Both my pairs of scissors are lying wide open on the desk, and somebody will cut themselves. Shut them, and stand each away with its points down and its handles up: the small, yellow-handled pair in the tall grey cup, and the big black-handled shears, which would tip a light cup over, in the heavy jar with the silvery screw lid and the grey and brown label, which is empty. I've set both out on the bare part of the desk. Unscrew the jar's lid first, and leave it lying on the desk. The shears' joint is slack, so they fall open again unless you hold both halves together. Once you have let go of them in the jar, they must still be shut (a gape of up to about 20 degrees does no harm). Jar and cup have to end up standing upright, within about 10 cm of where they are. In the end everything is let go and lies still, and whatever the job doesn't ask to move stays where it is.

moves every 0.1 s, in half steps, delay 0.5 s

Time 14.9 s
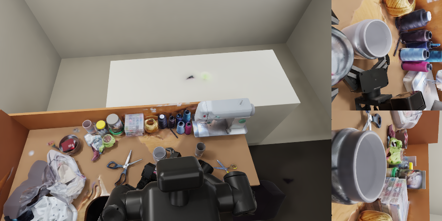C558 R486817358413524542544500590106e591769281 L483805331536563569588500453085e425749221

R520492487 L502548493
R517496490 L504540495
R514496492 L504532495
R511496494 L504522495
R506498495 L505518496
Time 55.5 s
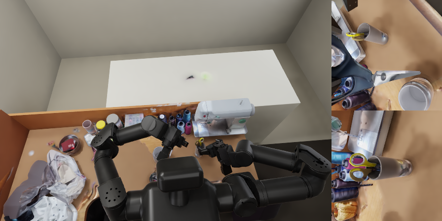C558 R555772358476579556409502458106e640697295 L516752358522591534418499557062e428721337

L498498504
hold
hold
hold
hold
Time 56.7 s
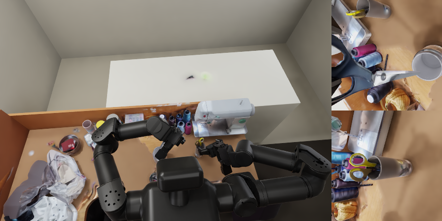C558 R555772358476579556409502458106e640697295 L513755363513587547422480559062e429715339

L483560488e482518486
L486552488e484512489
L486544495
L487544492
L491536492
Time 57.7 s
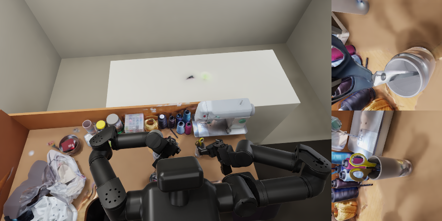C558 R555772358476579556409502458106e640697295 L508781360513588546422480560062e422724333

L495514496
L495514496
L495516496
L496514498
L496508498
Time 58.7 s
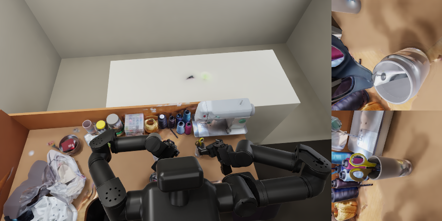C558 R555772358476579556409502458106e640697295 L506787359513588546422480560062e421727331

hold
L499500498497502500519
L499502498497502500519
L498500497500500500517
L501498494500500500505
L493486480
L485476466
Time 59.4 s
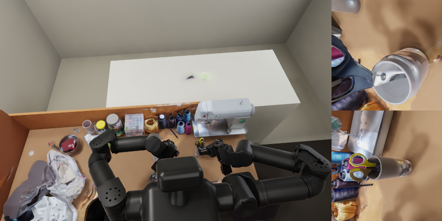C558 R555772358476579556409502458106e640697295 L506787358514588545422481560063e421727331

L478454454
L475438447
L477426447502502499527
L480424447502502499527
L490452470502502499520
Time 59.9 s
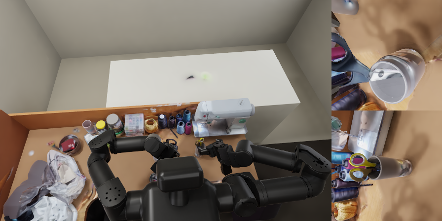C558 R555772358476579556409502458106e640697295 L504785355513588545422481560080e418726330

L498482491502502499506e494476505
Le496482505
hold
hold
hold
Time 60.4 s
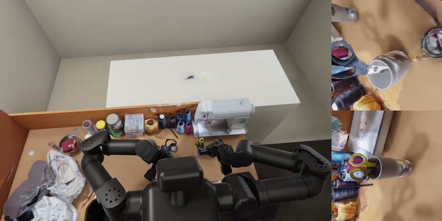C558 R555772358476579556409502458106e640697295 L499770343513588545422481560107e413722329

hold
hold
hold
hold
hold
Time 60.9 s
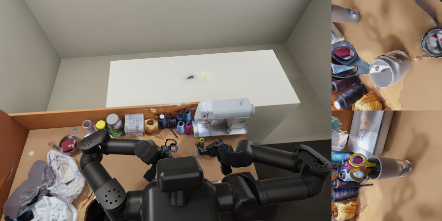C558 R555772358476579556409502458106e640697295 L499770343513588545422481560107e412720329

hold
hold
hold
hold
hold
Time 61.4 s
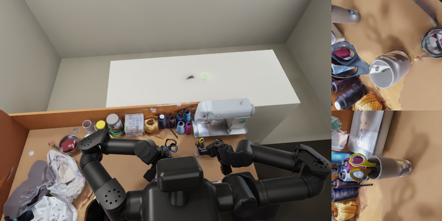C558 R555772358476579556409502458106e640697295 L499770343514588545423481560107e412719329

done
